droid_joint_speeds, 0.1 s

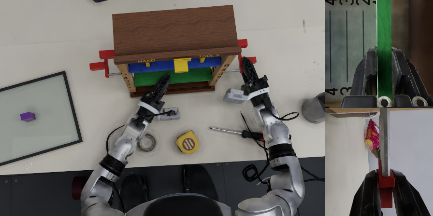R joints -22 -41 14 22 -48 -15 -18, 382 -222 72, 97 26 1, -1 -1 100, 16. L joints -26 22 -32 2 67 2 2, 350 -2 72, 82 -57 0, 0 0 -100, 13. Camera 138 26 831, 17 -1 -99, -8 -100 0

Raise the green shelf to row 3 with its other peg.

[0.00, -0.04, -0.02, 0.02, 0.03, -0.04, 0.00, 1.00, 0.00, 0.00, 0.00, 0.00, 0.00, 0.00, 0.00, 1.00]
